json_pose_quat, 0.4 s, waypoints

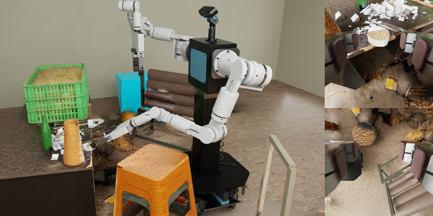R 334 -439 393, 0 -4 -100, 1 -100 4, 101. L 691 -111 58, 68 -51 -53, -61 -80 -1, 102. Base. Camera 893 1698 926, -31 -89 -34, -95 33 0
{"right": {"position": [0.334, -0.439, 0.393], "rotation": [0.019, 1.000, 0.004, -0.002], "gripper": 0.101}, "left": {"position": [0.691, -0.111, 0.058], "rotation": [0.153, 0.828, -0.281, 0.460], "gripper": 0.102}, "base": [0.000, 0.000, 0.000]}

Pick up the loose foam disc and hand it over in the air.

{"left": {"position": [0.733, -0.141, 0.028], "rotation": [0.155, 0.830, -0.276, 0.459]}}
